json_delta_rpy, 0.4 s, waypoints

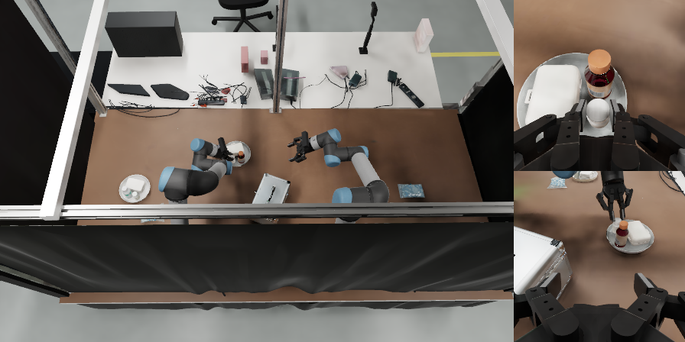R 533 -33 234, -2 79 -62, 100 3 -1, 85. L 591 310 87, 18 -59 -78, -96 -29 -1, 27. Camera -493 146 2055, 45 0 -89, 1 -100 0

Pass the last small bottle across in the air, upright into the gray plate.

{"right": {"position": {"x": -0.1, "y": 0.0, "z": -0.1}, "rotation": {"roll": 0.0, "pitch": 0.0, "yaw": -0.1}}, "left": {"position": {"x": -0.7, "y": -1.8, "z": -16.9}, "rotation": {"roll": 0.2, "pitch": 0.7, "yaw": 0.0}, "grip": 0.47}}
